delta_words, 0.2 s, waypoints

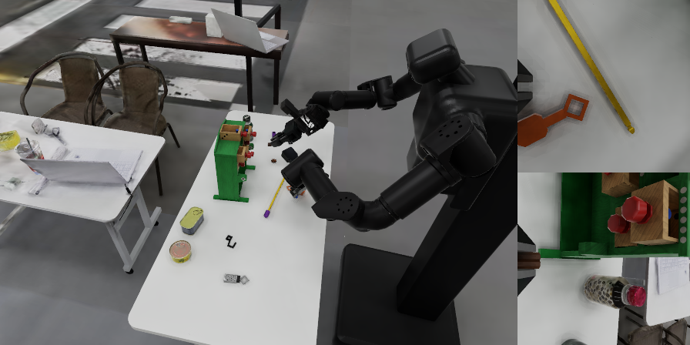R 70 891 1126, -75 66 8, 11 0 99, 16. L 151 1005 938, -17 94 29, 81 -3 58, 9. Camera 1042, 0 69 73, 100 0 0

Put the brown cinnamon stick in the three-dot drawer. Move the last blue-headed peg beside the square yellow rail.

R left 4 up 27 near 13 tipaway 0 close 16 L up 1 away 1 tipnear 4 cw 22 tipleft 7 close 9
